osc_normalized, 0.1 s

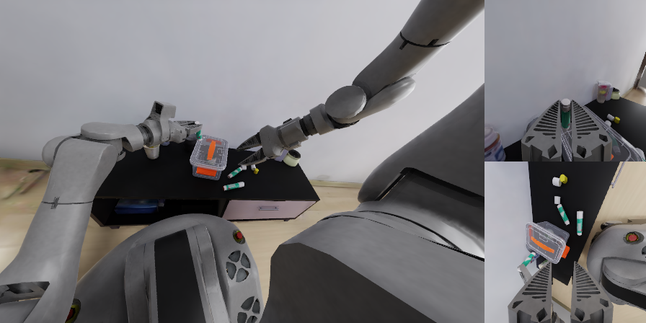R 351 -267 544, 44 36 -82, -89 12 -43, 49. L 593 -161 525, 56 -80 -22, -81 -59 6, 24. Base. Head -32 48. Camera 45 -7 873, 56 -50 -66, -43 -86 28

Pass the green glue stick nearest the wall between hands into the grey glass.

[-0.012, -0.011, 0.001, -0.010, 0.002, 0.011, 0.16, 0.088, 0.001, -0.017, 0.054, 0.032, 0.038, 1.00, 0.000, 0.000, 0.000, 0.000, 0.000]
